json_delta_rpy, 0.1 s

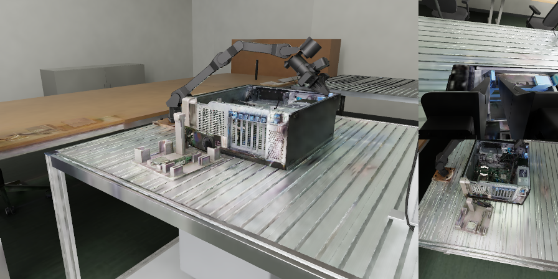R 409 500 180, 72 34 -60, 50 -86 12, 12. Camera 1390 -309 373, -90 31 -30, 32 95 0

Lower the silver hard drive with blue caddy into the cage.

{}
